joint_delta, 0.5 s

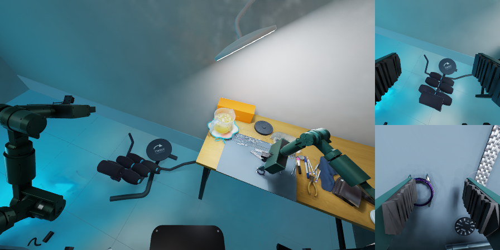R joints -87 53 85 -91 46 80 -40, 451 -397 36, 13 19 -97, 87 -50 2, 50. L joints 57 79 -85 -117 0 103 -17, 551 449 340, 74 -2 -67, -3 -100 0, 80. Torso joints 60. Base. Camera 59 1 830, 64 0 -77, 0 -100 0

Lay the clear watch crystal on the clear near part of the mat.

R541615678618391557347499 B500500500
